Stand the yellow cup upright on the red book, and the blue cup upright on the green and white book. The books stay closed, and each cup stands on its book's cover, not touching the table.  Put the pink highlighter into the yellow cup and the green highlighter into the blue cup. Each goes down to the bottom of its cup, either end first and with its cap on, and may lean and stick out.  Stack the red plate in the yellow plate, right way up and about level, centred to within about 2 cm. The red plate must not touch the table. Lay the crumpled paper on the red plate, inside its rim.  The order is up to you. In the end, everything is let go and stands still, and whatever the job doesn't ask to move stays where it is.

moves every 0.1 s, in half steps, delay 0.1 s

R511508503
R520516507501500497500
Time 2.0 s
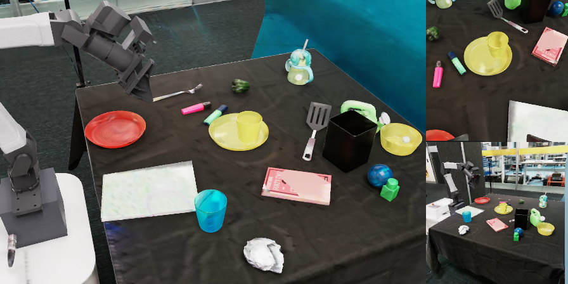C538 R460650489570568521531497405073

R539530513502500495500
R554550518502500495500
R563572523501500497500
R565582523502500499500
R568576524503500496500
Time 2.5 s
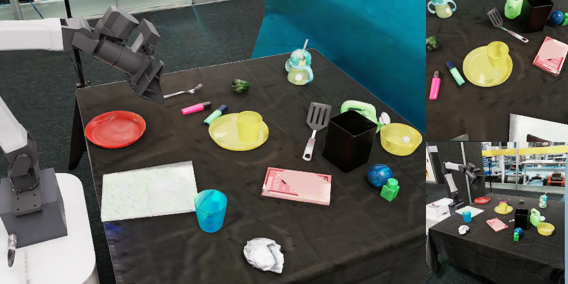C538 R468654492573564522531497405073

R571568525504500491500
R573566524504500491500
R571568525504500491500
R571570525504500491500
R568572524504500491500
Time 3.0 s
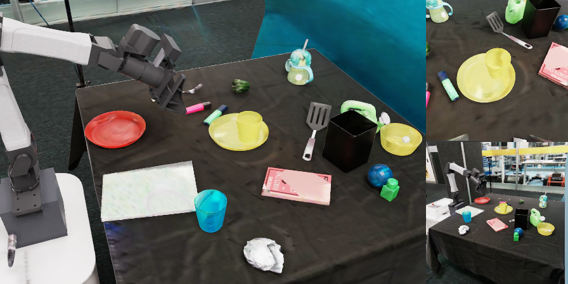C538 R482664497577559523531497405073

R567572522504500491500
R565572523504500491500
R563570523503500494500
R556564519503500494500
R545550516503500494500
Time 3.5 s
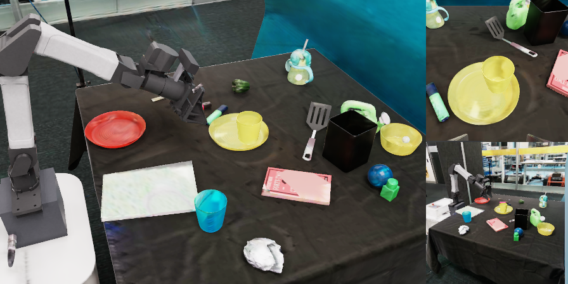C538 R494676501580555524531497405073

R543532515505500493500
R542520514504500491500
R539520513503500494500
R531524510
R522526506
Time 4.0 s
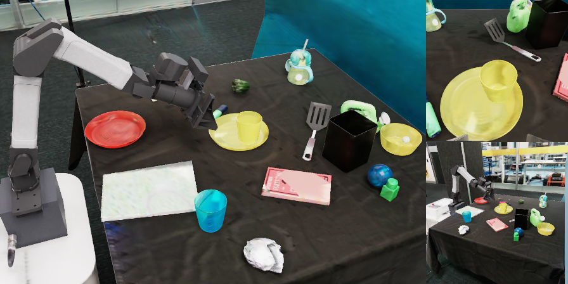C538 R502680504583550525531497405073

R516528505502500499500
R516528505
R516530505
R516534505
R514530504
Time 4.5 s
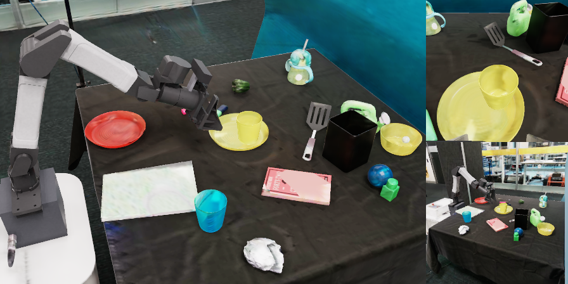C538 R505682505584548526531497405073

R508526502
R503522501
R503522501
R502522499
R502524499
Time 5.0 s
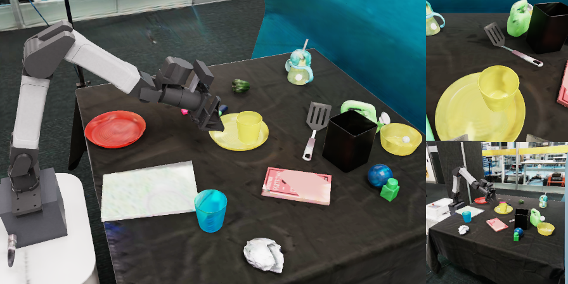C538 R506683506584548526531497405073

R500522500
R499516498
R500506500
hold
hold
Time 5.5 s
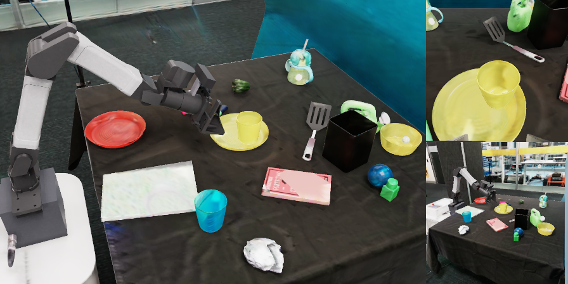C538 R506686505583550526531498405073

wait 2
R517506506503500494500
R535512513505500488500
R554520518507502484500
R562524521508502482500
R564518522508502482500
R562510521505502481500
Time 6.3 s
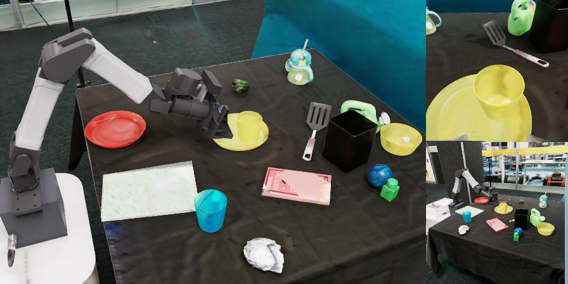C538 R515692509586544527530499405073

R556502519505502484500
R550502516504502486500
R533498509502500492500
R525506509
R522510506
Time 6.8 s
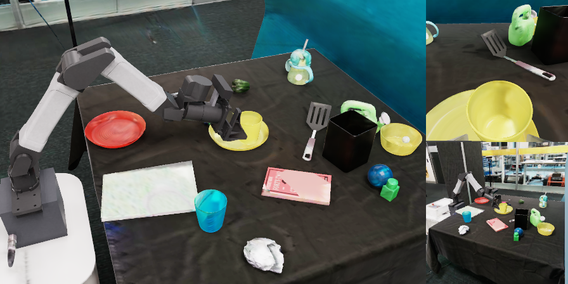C538 R524693512588537528530499405073

R523514505
R514516504
R508518502
R508518502
R511518503
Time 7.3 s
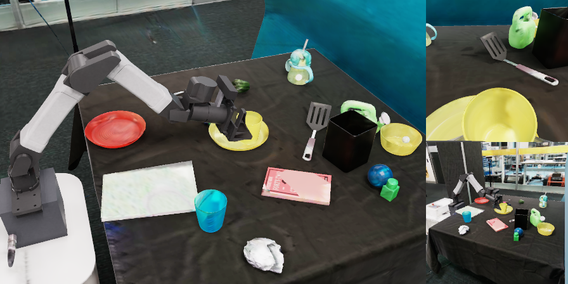C538 R528694513589536528530499405073

R514518504
R511520503
R505518502
R499516498
R496516497
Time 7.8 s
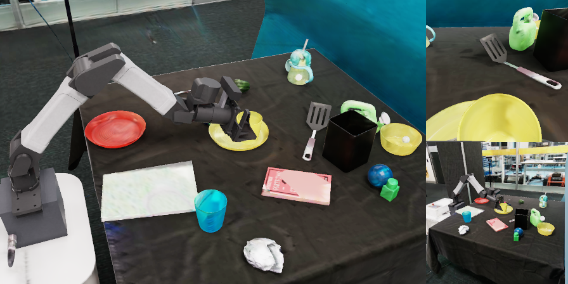C538 R531695514589535528530499405073

R496516497
R496514497
R495516498
R495514498
R495514498
R496510497
R497506499
hold
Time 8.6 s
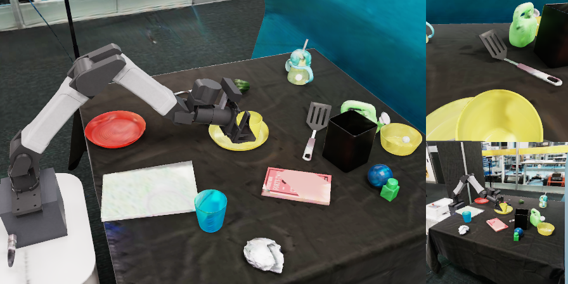C538 R530697514589537528530499405073

hold
hold
R500500500501502497468
R500500500501502497468
R500500500499500498476
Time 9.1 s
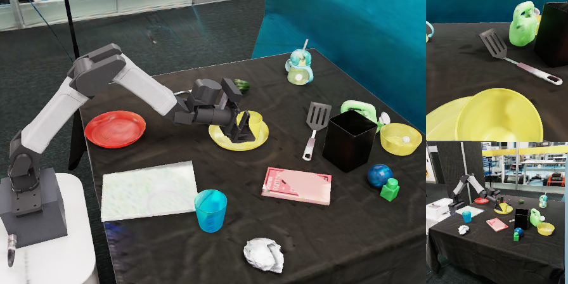C538 R530697514589537528530499405066

R500500500501500497477
R500500500501500497477
hold
hold
hold
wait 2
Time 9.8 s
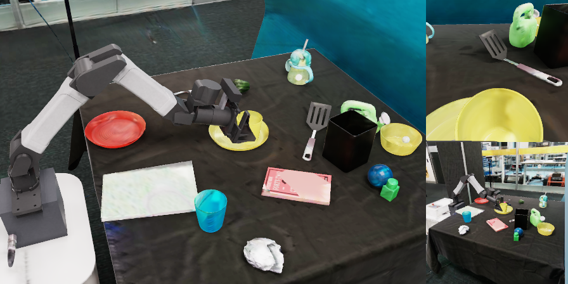C538 R530697514589536528530499405066

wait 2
R498478501
R500456500
R499428498
R499400498
R506378490500502500490
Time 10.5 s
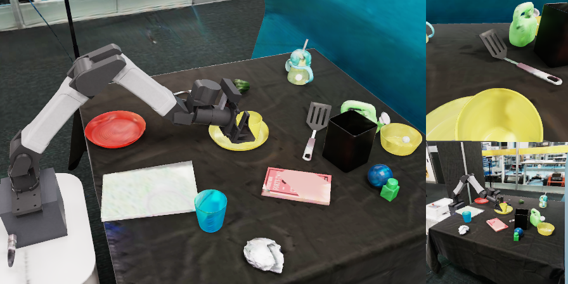C538 R529697514588537528530499405066

R515358482502504495490
R528372459502508492490
R532400434502512492490
R534438417502516495490
R532462409499516498490
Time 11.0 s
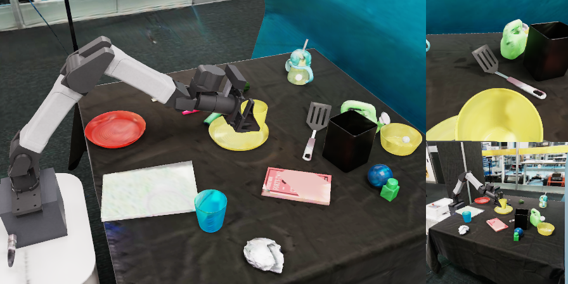C538 R534685506590537523525499403066

R533468415501516497490
R537470422501514497490
R540476423500514496490
R540490423501514497490
R536504421500514500490
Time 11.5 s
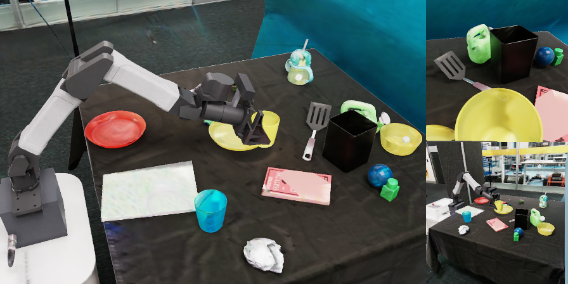C538 R540683488593535513514499401066

R536508421499514503490
R538504420500514500490
R538496424499514498490
R527490446499510498490
R524496457500508500490
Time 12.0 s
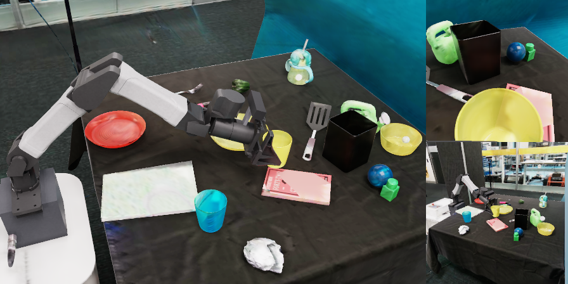C538 R546687473593536504505499400066

R519500464500506500490
R519502469
R513510479500504500490
R514510483
R513504486
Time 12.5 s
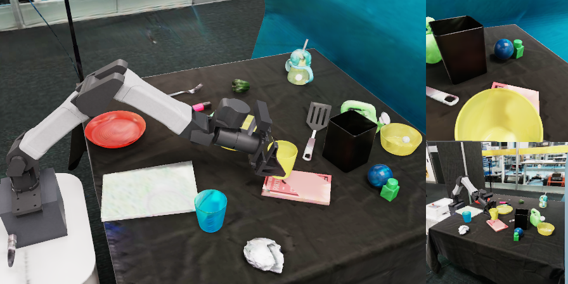C538 R548692466593538501501499400066

R515492490
R514486492499502494490
R515484494501502493490
R515488494501502493490
R513494495499502494490
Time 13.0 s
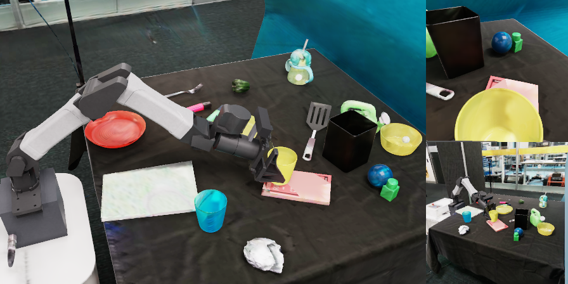C538 R548695466592539500501499400066

R513496495
R511496494
R509496495
R508496493
R506496494
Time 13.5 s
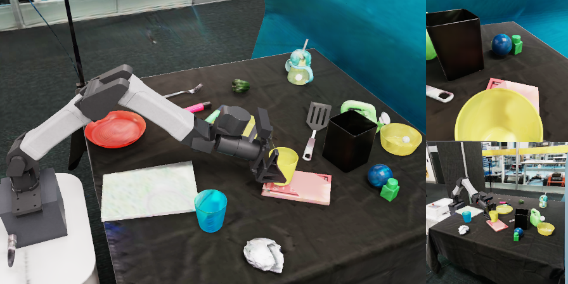C538 R549695466593536500501499400066

R506496494
R506496494
R504496495
R503496496
R501496497
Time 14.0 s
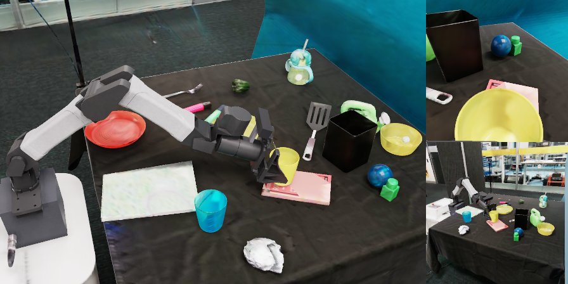C538 R550695465593536500500499400066

R501496497
hold
hold
hold
hold
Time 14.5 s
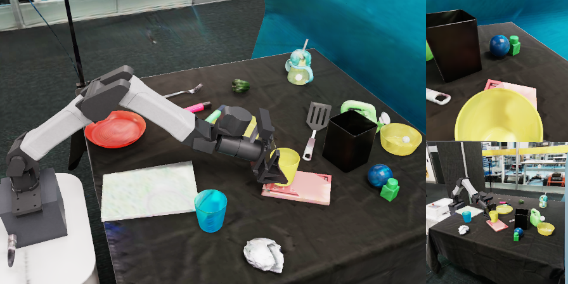C538 R550695465593536499499499400066

hold
hold
R499496503502498499514
R499498503502498499509
R499498503502498499508
R500498500
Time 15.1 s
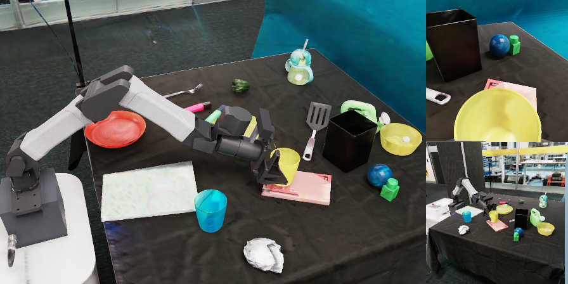C538 R550695465593536499499499400074

R500498500
hold
hold
hold
hold
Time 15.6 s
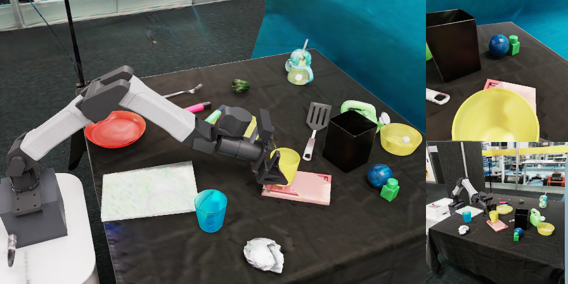C538 R550695464593536499499499400074

hold
hold
hold
R479488500
R459478500
R434466496
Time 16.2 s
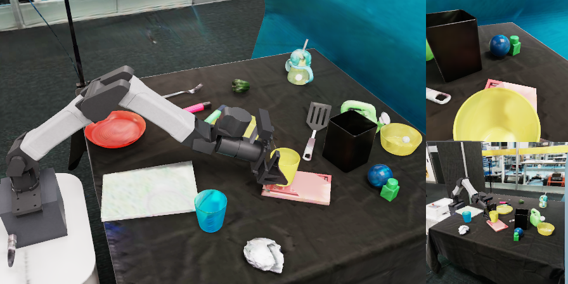C538 R548696464593537500500499400074

R428436494499502498500
R433410487500504491500
R437400477500506488500
R434412468500510491500
R429434459500512496500
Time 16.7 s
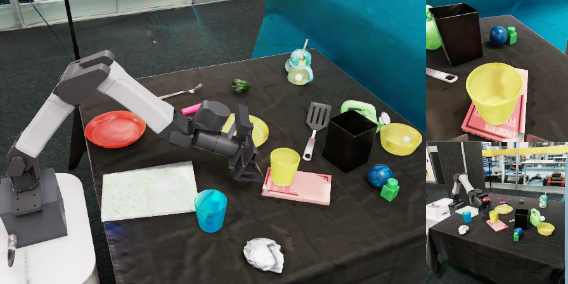C538 R533690463592540499499499400074

R424450457500514500500
R419458458501514502500
R419456458502514504500
R419456458502514504500
R417460457500516504500
